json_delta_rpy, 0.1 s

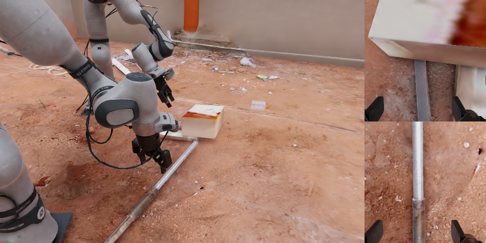R 362 -290 134, 5 11 -99, 83 -56 -3, 89. L 420 232 139, 50 -12 -86, -17 -98 4, 89. Camera 448 -923 676, 2 87 -49, 100 -3 0

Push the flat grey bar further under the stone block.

{"right": {"position": {"x": -0.1, "y": -0.2, "z": 0.5}, "rotation": {"roll": 0.0, "pitch": -0.1, "yaw": 0.0}}, "left": {"grip": 0.99}}
